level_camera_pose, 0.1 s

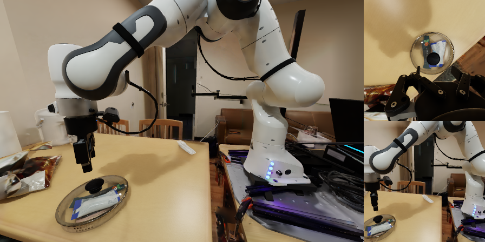R -301 235 355, 0 100 2, 49 2 -87, 87. Camera 388, 0 23 97, 100 -1 0
R425559339500600502549502413087

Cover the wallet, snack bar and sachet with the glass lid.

R426558338500600501549500413088
